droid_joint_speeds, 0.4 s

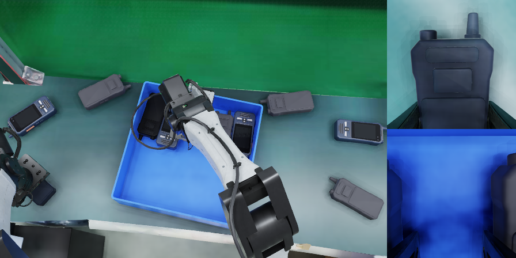R joints 30 125 95 -51 9 38, 402 -11 20, 20 -7 -98, -17 -99 3, 53. L joints 32 93 53 -39 -5 -21, 251 385 27, 11 17 -98, 80 -59 -1, 54. Camera 99 -20 949, 32 2 -95, 5 -100 0

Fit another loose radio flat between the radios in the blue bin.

[0.00, 0.00, 0.00, 0.00, 0.00, 0.00, 0.52, -0.16, -0.25, 0.63, -0.88, -0.02, -0.05, 0.61]
